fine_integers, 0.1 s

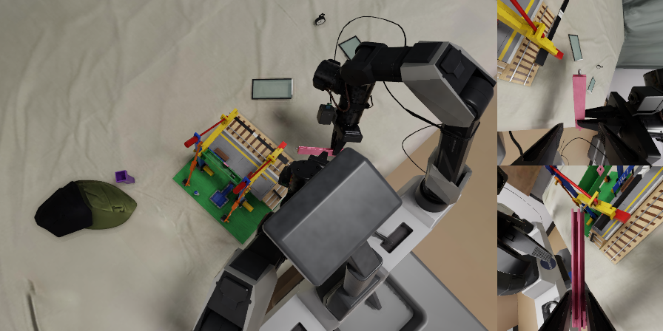R 227 -198 231, -35 51 -79, 65 -47 -60, 13. L 224 -140 264, 22 -76 -61, 37 -52 77, 43. Camera 207 104 1060, 15 -14 -98, -67 -74 0
22712,-19783,23113,-22436,-10563,1450,1263,22357,-14021,26401,21625,5478,413,4253

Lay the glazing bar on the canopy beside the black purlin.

22104,-19754,23621,-22414,-10467,1643,0,22353,-14018,26395,21634,5483,409,4154
